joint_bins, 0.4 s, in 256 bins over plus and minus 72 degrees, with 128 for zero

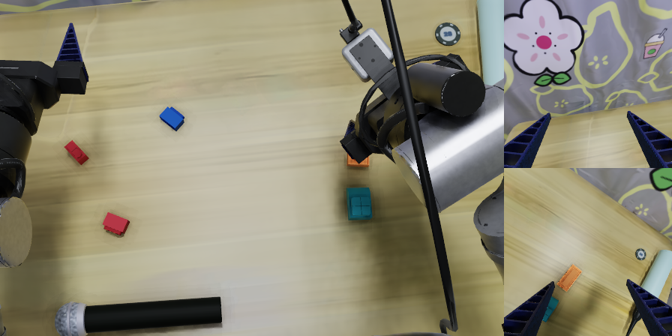R joints -25 -25 10 -123 -18 100 -95, 428 -207 161, 53 6 -84, 49 -83 25, 98. L joints -10 9 6 -114 18 43 98, 539 223 225, 95 -14 -28, -15 -99 1, 103. Camera 153 -8 892, 27 -3 -96, -11 -99 0

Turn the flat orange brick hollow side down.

114 119 141 146 116 131 117 221 128 128 128 128 128 128 128 255
